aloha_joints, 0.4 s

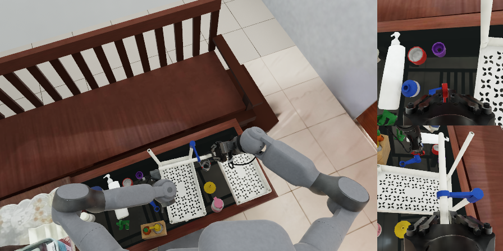R joints 1 44 -46 94 13 -18 -55, 487 -33 276, 10 54 -83, 94 22 25, 16. L joints -6 -47 83 -106 -133 -13 -74, 381 245 107, 24 31 -92, 39 -90 -20, 9. Camera 65 52 1461, 44 -1 -90, -3 -100 -1
[-0.097, -0.820, 1.444, -1.844, -2.326, -0.229, -1.284, 0.10, 0.019, 0.763, -0.808, 1.646, 0.234, -0.319, -0.956, 0.18]

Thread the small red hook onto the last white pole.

[-0.206, -0.904, 1.596, -1.898, -2.285, -0.123, -1.376, 0.00, 0.019, 0.763, -0.808, 1.646, 0.234, -0.319, -0.956, 0.00]
